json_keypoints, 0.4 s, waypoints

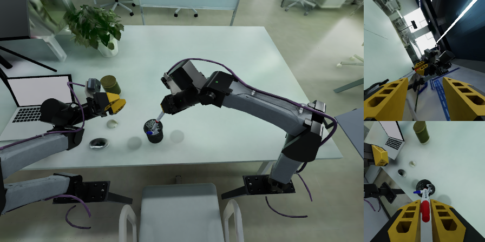R 264 37 245, 28 59 -75, 58 -73 -36, 13. L 267 202 288, 31 -94 15, -43 0 90, 59. Camera -84 6 728, 50 -4 -86, -4 -100 3
{"right": {"points": [230.0, -34.7, 335.5, 254.2, 48.5, 251.0, 273.2, 24.8, 239.3]}, "left": {"points": [229.5, 314.9, 270.0, 250.2, 202.6, 324.1, 284.0, 202.3, 252.4]}}

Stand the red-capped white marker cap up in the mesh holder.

{"right": {"points": [234.7, -24.8, 322.8, 261.2, 54.2, 235.9, 272.9, 39.7, 228.6]}, "left": {"points": [229.5, 314.9, 270.0, 250.0, 202.6, 324.6, 284.2, 202.3, 251.9]}}
